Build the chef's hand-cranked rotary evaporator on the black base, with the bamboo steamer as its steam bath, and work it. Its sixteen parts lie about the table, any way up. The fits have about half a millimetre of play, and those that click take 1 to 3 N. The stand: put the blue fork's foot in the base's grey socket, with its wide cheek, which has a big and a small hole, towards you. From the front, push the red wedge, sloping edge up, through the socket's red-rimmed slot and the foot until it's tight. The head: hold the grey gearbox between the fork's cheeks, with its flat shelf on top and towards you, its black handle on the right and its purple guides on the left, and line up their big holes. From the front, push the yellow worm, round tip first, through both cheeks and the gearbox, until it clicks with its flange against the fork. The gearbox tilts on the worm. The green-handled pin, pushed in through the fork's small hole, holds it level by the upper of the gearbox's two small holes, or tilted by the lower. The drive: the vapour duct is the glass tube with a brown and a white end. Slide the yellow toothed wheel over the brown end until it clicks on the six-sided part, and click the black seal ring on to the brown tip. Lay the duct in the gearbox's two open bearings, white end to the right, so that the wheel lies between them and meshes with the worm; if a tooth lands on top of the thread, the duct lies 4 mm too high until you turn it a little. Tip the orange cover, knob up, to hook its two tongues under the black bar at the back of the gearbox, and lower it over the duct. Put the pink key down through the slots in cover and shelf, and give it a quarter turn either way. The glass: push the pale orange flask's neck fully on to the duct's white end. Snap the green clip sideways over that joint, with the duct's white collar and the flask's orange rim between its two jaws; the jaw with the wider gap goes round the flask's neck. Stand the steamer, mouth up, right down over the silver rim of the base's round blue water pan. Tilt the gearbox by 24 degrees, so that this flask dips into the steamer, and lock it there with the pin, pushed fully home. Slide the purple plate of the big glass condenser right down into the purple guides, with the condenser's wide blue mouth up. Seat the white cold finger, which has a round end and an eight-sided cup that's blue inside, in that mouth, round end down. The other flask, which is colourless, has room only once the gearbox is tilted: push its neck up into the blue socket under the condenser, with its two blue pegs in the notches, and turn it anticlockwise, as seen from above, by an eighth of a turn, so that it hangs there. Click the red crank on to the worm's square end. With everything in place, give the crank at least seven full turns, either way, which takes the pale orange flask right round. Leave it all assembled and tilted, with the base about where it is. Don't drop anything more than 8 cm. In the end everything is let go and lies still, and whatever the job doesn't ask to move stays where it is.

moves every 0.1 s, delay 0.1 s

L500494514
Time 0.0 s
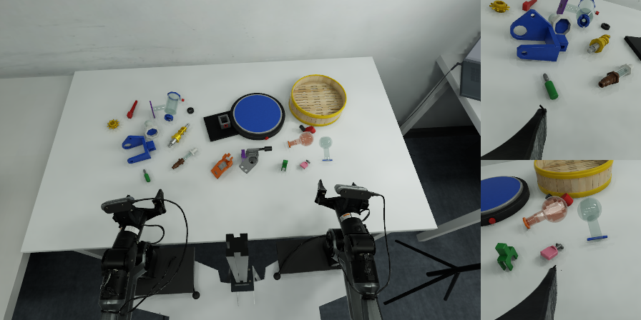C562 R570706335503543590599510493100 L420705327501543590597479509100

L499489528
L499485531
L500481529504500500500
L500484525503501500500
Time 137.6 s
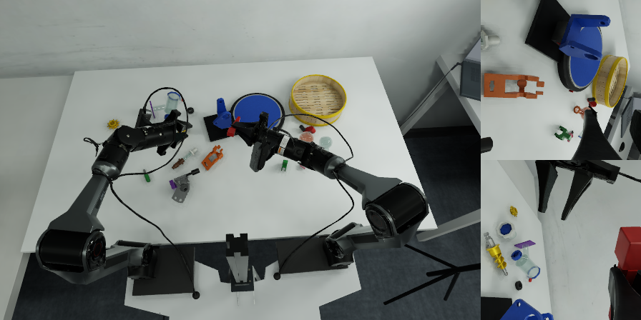C562 R490664361411502545515407534007 L456677368554563556543422546029

R498495483497493506494 L531478467496512485500
R498496484498494505494 L529480469496511486500
R498498488498495504494 L528478468497512486500
R499498492499497503494 L528475467498513486500
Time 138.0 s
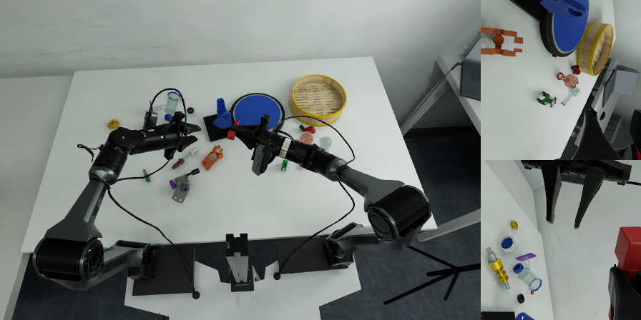C562 R490662358409498541518409536007 L465670360569554548534417545029

R499499494499497502494 L524478470498512488500
R498500494499497502494 L522478471499511488500
R498500494499497502494 L519480473499510489500
R498500495499497502494 L517481475500510490500
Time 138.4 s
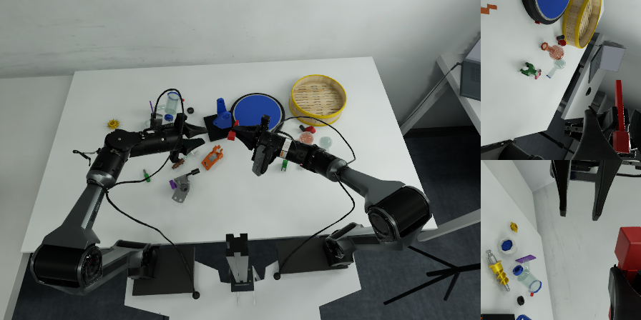C562 R490661357408498540518409536007 L471663354579545541527414543029

R499501496 L515484477500509492500
R499501498 L513486479500508493500
R500502499 L511488481500507494500
L510490483500507495500
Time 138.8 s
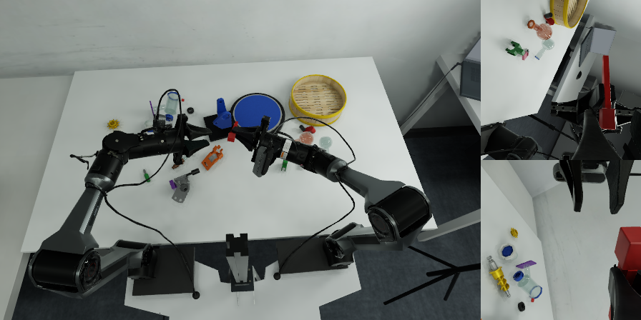C562 R490661356408497538519409537007 L474658350584539537522412541029

L508493486500505496500
L507494487500505496500
L507493486500505496500
L507492485500506496500
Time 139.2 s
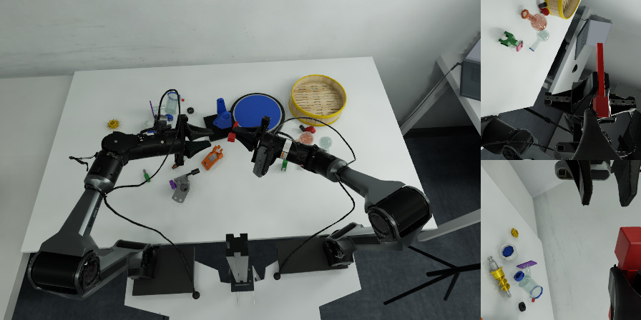C562 R490661356408497538519409537007 L476656348586536535520411541029

L507492485501506496500
L506494487501505497500
L505496490501504498500
L504498491500503498500
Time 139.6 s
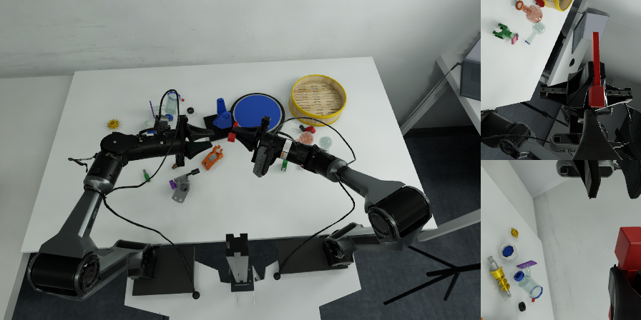C562 R490661356408497538519409537007 L476655347588534534519410540029

L504498491500503499500
L504498491500504499500
L504498491500504499500
L503499493500503499500
L502499495
